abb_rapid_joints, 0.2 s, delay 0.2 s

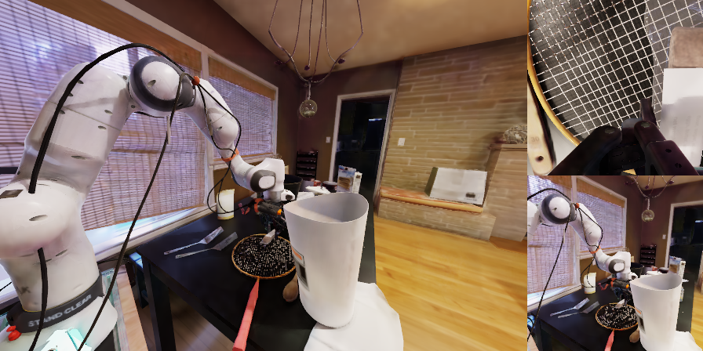R joints -5 27 -3 -116 2 144 -19, 599 -81 90, 0 0 -100, -19 98 0, 38. Camera 87 -524 510, 70 69 -21, 70 -71 1
MoveAbsJ [-5.0,27.5,-3.0,-115.9,1.8,143.9,-19.2], vmax, fine, tool0;
g_MoveTo 37.5;

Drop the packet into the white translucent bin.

MoveAbsJ [-5.0,12.8,-5.6,-123.5,1.3,136.6,-15.0], vmax, fine, tool0;
g_MoveTo 0.1;
